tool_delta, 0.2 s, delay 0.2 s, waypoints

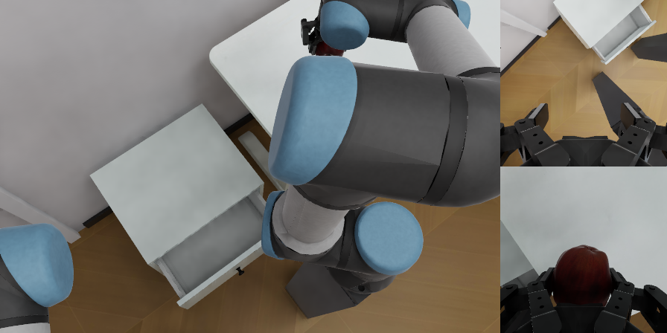R 170 860 586, 0 100 0, 99 0 12, 59. L -367 678 115, 2 100 -2, 100 -2 -8, 85. Camera 1074, 0 94 34, 100 0 0

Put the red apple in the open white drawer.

R465423446500500475461 L500500500
